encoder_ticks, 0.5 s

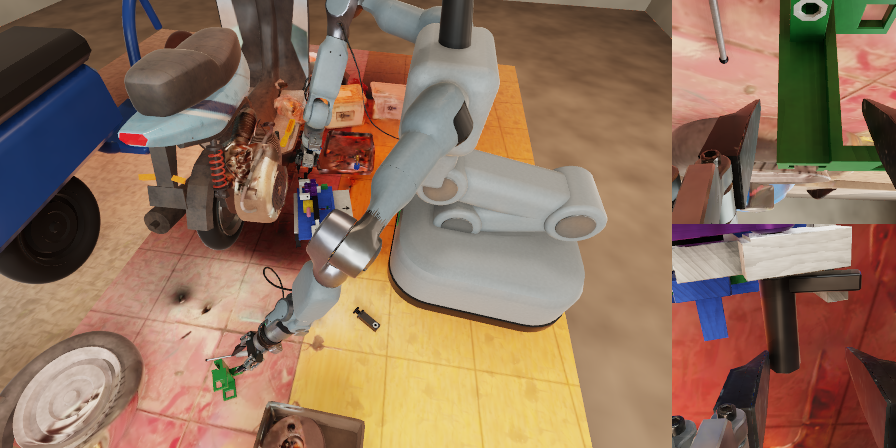R joints 36 72 -121 95 52 -28 -6, 466 -141 181, 26 0 -96, 92 32 25, 39. L joints 6 -26 98 -69 49 27 12, 435 632 98, 61 37 -70, -54 84 -1, 51. Camera 63 880 1126, 16 -63 -76, -97 -25 0
2453,2872,668,3134,2645,1728,1978,39,2113,1748,3165,1267,2605,2361,2189,51

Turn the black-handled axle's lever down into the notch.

2343,2780,632,3265,2624,1674,2451,40,2113,1748,3165,1267,2605,2361,2189,51
